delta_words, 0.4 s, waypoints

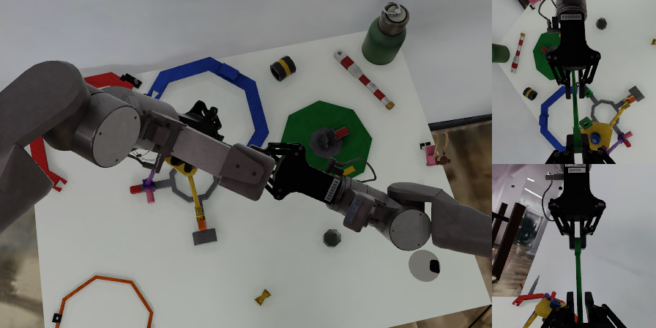R 11 713 247, -91 -25 33, 40 -37 84, 14. L -44 648 245, 38 90 21, -40 37 -84, 9. Camera 960, 0 95 31, 100 0 0

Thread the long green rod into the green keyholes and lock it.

R right 34 up 12 near 11 cw 1 open 4 L up 1 tipaway 0 close 9
